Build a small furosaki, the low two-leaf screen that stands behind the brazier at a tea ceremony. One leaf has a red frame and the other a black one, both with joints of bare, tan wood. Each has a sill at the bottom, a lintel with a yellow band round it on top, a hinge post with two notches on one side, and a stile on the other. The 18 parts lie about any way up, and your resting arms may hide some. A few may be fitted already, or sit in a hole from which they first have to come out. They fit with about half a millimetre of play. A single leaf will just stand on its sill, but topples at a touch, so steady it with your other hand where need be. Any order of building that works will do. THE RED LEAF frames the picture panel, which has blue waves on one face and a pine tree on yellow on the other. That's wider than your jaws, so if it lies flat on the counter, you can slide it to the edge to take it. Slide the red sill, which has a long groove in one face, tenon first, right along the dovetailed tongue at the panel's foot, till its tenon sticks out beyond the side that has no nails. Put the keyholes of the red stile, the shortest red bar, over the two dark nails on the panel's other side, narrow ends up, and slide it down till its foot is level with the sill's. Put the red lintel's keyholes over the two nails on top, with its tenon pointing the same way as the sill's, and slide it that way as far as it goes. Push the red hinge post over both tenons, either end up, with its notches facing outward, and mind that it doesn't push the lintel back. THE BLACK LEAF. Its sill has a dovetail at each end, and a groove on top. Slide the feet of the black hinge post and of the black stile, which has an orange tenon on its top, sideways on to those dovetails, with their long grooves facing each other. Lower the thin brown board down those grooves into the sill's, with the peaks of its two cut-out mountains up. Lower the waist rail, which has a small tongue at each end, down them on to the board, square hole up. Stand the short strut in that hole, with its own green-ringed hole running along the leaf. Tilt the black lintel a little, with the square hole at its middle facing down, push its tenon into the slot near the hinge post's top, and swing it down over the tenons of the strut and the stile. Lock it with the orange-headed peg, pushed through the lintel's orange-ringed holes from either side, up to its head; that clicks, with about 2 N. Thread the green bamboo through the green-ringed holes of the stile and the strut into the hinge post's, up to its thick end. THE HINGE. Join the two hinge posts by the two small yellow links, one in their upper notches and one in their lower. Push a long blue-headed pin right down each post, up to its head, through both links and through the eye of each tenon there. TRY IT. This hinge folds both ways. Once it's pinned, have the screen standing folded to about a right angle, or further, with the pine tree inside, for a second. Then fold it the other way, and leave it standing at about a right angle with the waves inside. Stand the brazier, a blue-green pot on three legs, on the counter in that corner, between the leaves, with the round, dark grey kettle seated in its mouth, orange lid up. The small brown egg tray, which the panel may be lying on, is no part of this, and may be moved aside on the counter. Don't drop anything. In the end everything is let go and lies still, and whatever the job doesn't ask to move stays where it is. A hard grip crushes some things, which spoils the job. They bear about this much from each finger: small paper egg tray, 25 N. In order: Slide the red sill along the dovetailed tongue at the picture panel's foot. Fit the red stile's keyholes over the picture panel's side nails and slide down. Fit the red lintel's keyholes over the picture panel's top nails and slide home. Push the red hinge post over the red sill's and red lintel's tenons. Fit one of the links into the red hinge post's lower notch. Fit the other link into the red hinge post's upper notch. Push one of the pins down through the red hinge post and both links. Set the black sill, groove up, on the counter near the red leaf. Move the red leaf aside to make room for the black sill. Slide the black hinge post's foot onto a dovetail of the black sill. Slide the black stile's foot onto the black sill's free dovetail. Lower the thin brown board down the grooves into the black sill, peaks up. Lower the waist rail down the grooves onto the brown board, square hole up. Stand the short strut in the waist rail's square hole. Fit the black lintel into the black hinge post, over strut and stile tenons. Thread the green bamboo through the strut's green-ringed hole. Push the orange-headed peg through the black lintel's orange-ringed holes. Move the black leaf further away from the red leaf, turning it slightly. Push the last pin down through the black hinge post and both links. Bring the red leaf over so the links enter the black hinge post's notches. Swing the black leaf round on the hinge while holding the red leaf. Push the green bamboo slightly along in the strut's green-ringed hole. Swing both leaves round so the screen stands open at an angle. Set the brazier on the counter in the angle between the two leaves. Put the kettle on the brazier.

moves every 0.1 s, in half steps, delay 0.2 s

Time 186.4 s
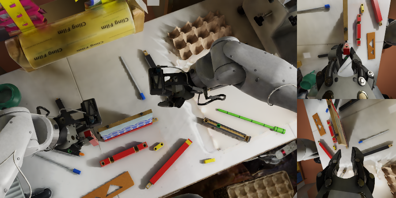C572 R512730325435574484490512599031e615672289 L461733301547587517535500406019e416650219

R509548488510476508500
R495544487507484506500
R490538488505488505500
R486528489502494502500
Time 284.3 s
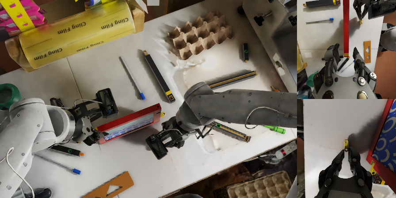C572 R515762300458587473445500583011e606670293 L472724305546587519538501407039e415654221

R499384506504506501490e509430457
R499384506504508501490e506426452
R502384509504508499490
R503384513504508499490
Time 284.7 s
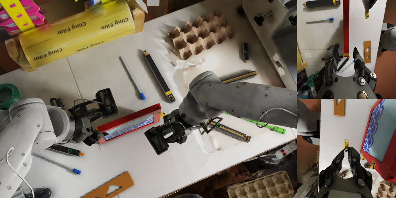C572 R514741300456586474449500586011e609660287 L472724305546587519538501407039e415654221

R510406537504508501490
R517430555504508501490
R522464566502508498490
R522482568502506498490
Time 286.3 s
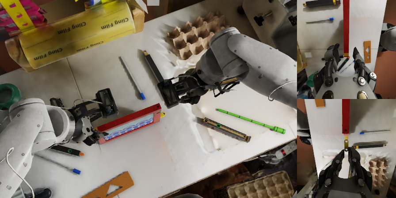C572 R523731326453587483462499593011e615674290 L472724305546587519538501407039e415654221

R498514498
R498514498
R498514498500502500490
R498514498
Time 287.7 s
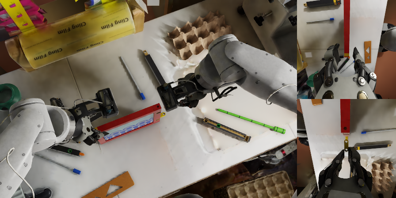C572 R523736326453587483464499593011e616679291 L472724305546587520538501408039e415654221

L508514502
L508514500
L508512502e494518507
L508512500498502498500e494518509
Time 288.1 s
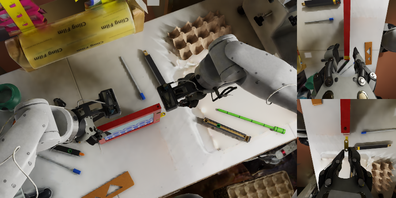C572 R523736326453587483464499593011e616679291 L473727306546587520538501408039e416655223

L508510502
L503508503
L506508501
L506508501
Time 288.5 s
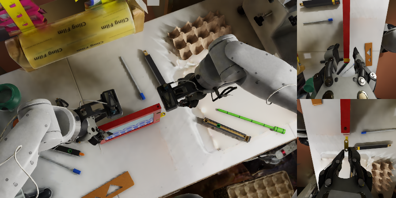C572 R523736326453587483464499593011e616679291 L474729306547586519538500407039e415657224

L508510502
L508510502
L508510502
L508510502
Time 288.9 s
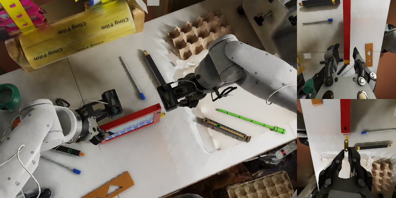C572 R523736326453587483464499593011e616679291 L475731307547586519538500407039e415658225

L508510502
L506506501e495514505
L504504499500502500468e495512503
L502502500500500500468
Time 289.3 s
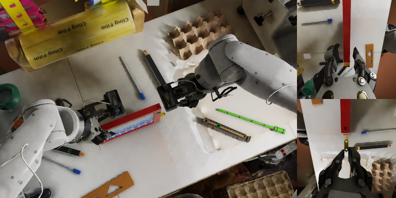C572 R523736326453587483464499593011e616679291 L476732307547586519538500407039e415658226

L502500500500500500480
L502500498500500500488
L502500498500500500488
L500500500500500500488
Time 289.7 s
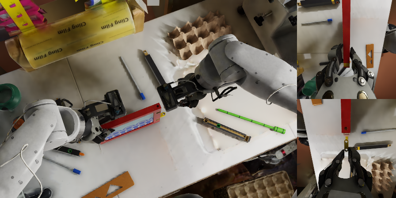C572 R523736326453587483464499593011e616679291 L476733307546586519537501407019e415660226

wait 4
R496500499
R491500496
R487500493
R485498493
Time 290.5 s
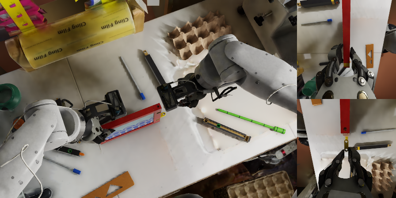C572 R523736326453587483464499593011e616679291 L476733307546586519537501407019e415660226

R491498496
R495500497
hold
hold
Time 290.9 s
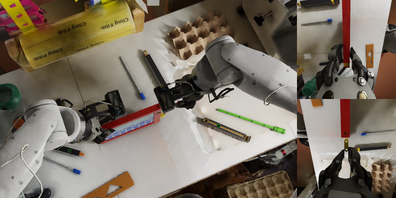C572 R521736325453587483464499593011e615678291 L476733307546586519537501407019e415660226

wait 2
R494498499
R491498496
R489498495
R487498495
R493500496
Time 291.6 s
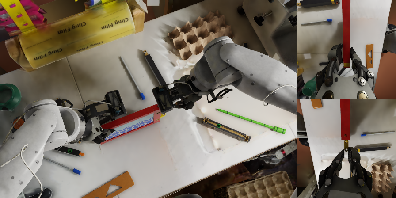C572 R520736324453587483464499593011e615678292 L476733307547586519537501407019e415660226

R497500497
hold
hold
hold
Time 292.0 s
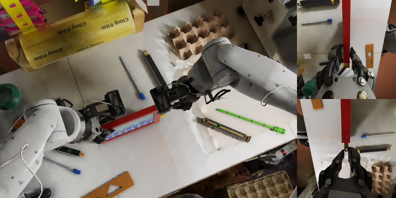C572 R519736324453587483464499593011e614678292 L476733307546586519537501407019e415660226

R495500497
R491500496
R489500495
R493500496
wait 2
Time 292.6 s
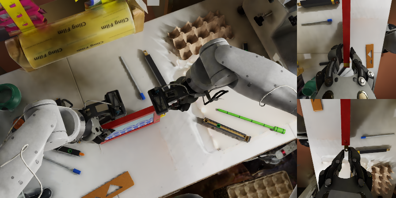C572 R517736323453587483464499593011e613678292 L476733307546586519537501407019e415660226

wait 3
R500500500500500500514
R500500500500500500510
R500500500500500500507
hold
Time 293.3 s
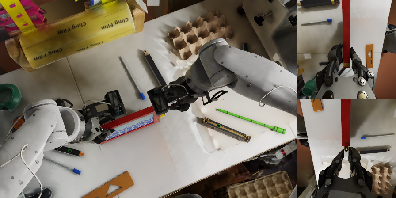C572 R517736323453587483464499593016e613678292 L476733307546586519537501407019e415660226

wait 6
R513474505
R528450512
R519434525500514498513
R502434527501528496513
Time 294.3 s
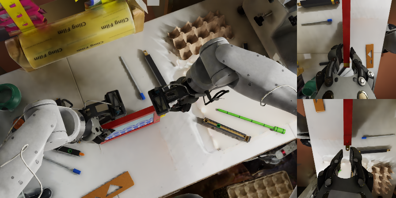C572 R518733323453586482463500593020e613676292 L476733307546586519537501407019e415660226

R484442525501532494509
R474450525500534492500
R467464528498536491500
R463474529498534491500
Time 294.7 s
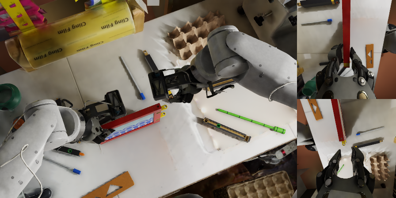C572 R518721328453588490483502598032e612670291 L476733307546586519537501407019e415660226

R459490530498534491500
R454498533500536492500
R461514528498536491500
R467526521498534491500
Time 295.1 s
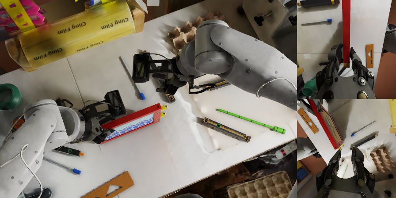C572 R509717333456590501510504599033e604665292 L476733307546586519537501407019e415660226

R478544516498534491500e462488506
R485554511496536491500e468492505
R494560507496536489500
R493562505498534491500
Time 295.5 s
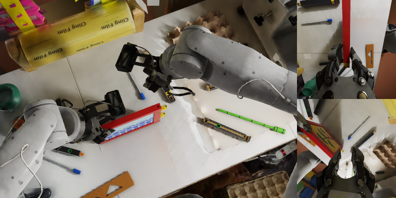C572 R503722338462592510536505593033e595662294 L476733307546586519537501407019e415660226

R493566503496534491500
R493566503496534491500
R493566503496534491500
R495566503496536491500
